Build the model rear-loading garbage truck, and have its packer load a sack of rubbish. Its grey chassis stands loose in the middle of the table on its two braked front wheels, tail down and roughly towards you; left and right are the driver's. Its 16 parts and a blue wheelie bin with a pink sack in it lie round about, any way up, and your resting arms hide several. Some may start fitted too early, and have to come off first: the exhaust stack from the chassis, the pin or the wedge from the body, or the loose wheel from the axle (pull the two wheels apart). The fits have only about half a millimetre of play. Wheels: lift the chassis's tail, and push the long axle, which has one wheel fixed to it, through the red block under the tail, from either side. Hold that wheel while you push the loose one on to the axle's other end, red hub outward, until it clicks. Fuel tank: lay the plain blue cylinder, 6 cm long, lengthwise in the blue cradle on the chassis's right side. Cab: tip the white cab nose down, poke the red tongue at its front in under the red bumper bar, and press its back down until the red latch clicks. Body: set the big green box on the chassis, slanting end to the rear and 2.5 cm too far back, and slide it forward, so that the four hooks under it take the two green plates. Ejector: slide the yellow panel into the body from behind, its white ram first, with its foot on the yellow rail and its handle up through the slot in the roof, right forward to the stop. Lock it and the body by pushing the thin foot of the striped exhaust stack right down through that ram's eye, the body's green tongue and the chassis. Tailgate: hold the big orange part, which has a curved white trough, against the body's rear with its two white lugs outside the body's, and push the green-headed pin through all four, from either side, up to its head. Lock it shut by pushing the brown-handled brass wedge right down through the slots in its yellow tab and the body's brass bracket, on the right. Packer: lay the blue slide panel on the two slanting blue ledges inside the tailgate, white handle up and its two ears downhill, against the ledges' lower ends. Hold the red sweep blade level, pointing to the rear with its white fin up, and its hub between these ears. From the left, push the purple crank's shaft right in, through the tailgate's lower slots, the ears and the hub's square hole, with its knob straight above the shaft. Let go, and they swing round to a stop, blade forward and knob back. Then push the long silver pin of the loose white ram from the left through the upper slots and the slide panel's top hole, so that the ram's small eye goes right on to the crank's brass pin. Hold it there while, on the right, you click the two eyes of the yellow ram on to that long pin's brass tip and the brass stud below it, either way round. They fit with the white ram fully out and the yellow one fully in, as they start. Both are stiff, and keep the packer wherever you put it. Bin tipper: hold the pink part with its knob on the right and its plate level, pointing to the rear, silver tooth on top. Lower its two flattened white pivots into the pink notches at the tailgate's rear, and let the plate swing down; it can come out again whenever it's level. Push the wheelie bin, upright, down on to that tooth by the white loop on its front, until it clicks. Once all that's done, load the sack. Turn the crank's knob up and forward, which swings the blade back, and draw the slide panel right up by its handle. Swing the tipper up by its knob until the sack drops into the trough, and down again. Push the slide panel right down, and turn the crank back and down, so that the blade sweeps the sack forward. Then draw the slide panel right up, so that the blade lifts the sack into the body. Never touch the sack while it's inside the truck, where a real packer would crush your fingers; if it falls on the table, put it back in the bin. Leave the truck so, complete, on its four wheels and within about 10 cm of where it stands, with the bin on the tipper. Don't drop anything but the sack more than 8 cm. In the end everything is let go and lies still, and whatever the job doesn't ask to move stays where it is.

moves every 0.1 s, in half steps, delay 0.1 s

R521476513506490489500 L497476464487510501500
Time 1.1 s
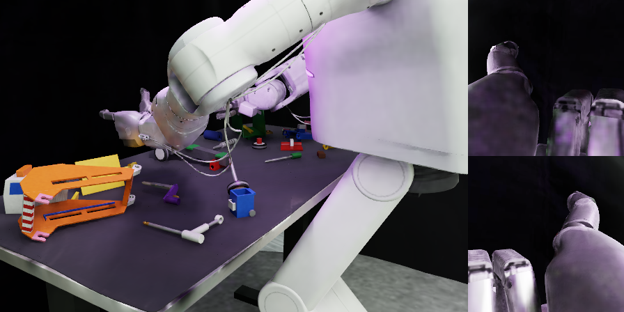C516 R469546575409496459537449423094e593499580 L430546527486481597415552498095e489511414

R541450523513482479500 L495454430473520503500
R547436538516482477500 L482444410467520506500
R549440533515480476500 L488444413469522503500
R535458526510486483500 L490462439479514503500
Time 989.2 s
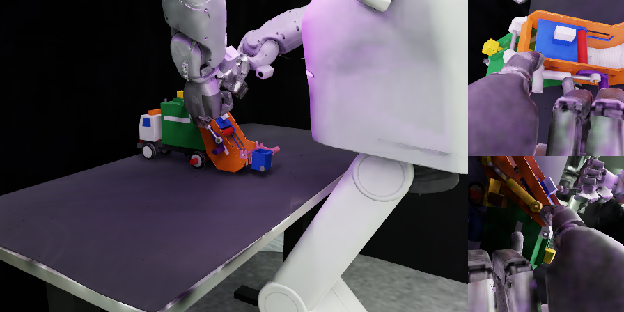C516 R494543562503554416576444467034e586473584 L482545511534529589493596471036e482451416

L483498486512528521500
L483496486512528521500
L483496486512530521500
L483496486512530521500
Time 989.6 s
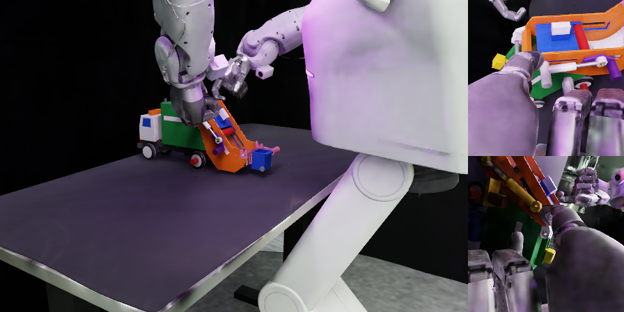C516 R494543562503554416576443467034e586473584 L478545508549529583472595484036e482451415

L483498486512530521500e500508489
L483498486512530521500e498510490
L483498486511528519500
L490498491505516511500
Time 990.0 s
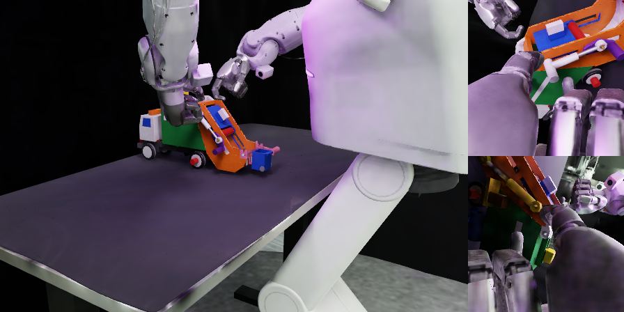C516 R494543562503554416576443467034e586473584 L475544505561531573456590500036e482452414

L492500492505514511500
L490498491508520514500
L490498491507520512500
L491500491506518513500
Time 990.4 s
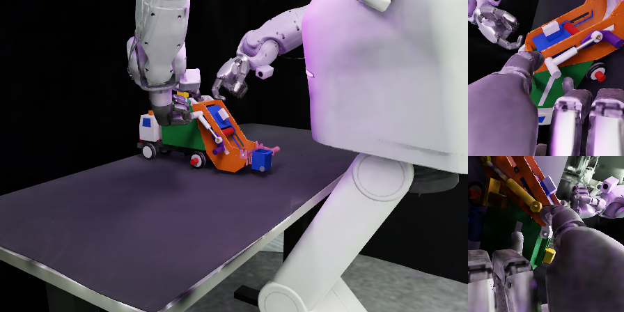C516 R494543562503554416576443467034e586473584 L473544503567533566449585510036e482452414

L491500491506516513500
L492500492505516511500
L493500494504514509500
L493500494506512508500
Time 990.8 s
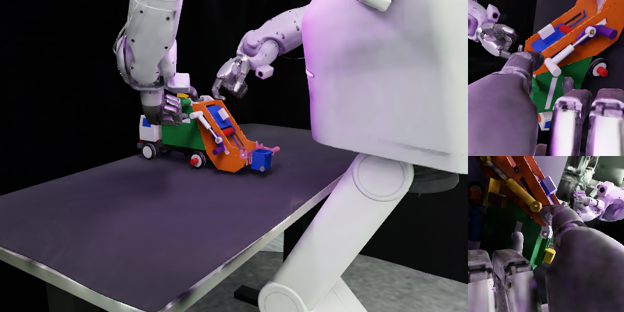C516 R494543562503554416576443467034e586473584 L471544502572537559443580519036e482453414

L493500494506512508500
L495500493503510507500
L496498495502510505500
L496498495503510507500
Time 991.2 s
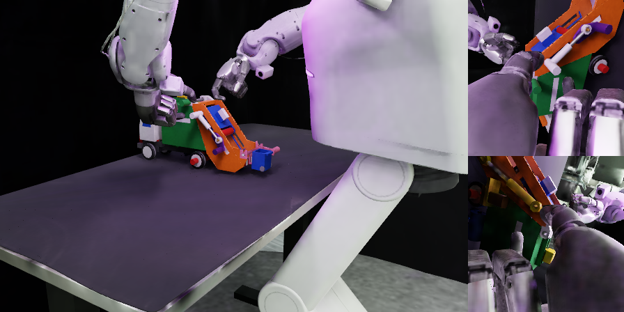C516 R494543562503554416576443467034e586473584 L469543500574539555441576526036e482453415

L496500495503510507500
L494500496503510507500
L496500495502510505500
L496500495502510505500
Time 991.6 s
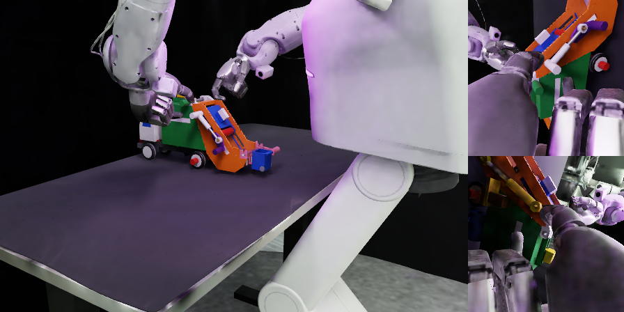C516 R494543562503554416576443467034e586473584 L468543499576541550439572533036e481454415

L496500495503510507500
L496498495505510507500
L494498496505508507500
L497500497502506505500
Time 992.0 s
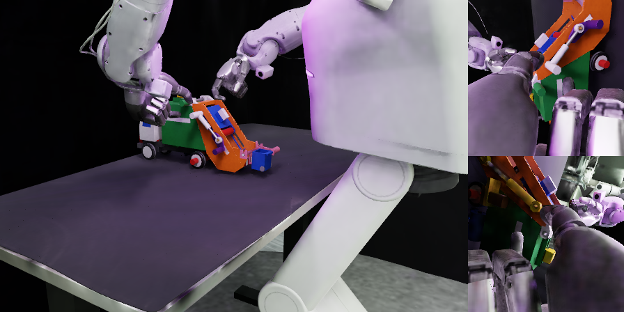C516 R494543562503554416576443467034e586473584 L467543498577544546438568539036e481454416

hold
hold
hold
hold
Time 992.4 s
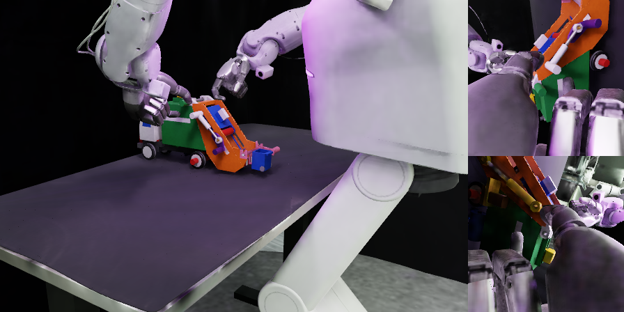C516 R494543562503554416576443467034e586473584 L467543498577544546438567540036e481454416

hold
hold
hold
hold
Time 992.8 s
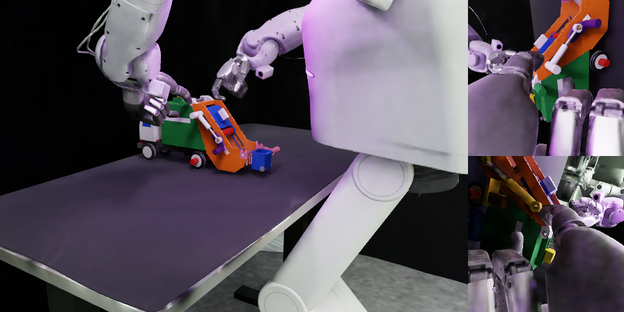C516 R494543562503554416576443467034e586473584 L467543498577544546438567540036e481454416

hold
hold
hold
hold
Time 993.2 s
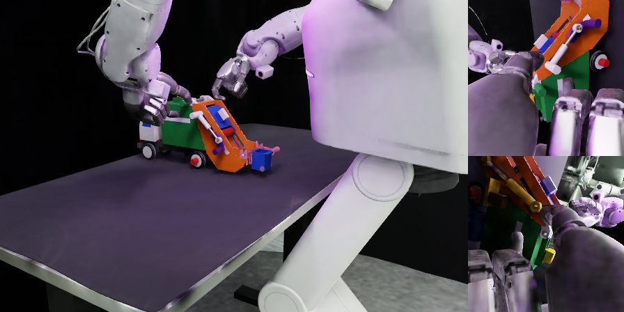C516 R494543562503554416576443467034e586473584 L467543498577544546438567540036e481454416

hold
hold
hold
hold
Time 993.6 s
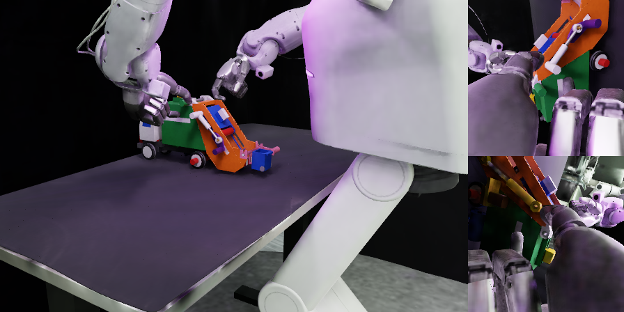C516 R494543562503554416576443467034e586473584 L467543498577544546438567540036e481454416

done
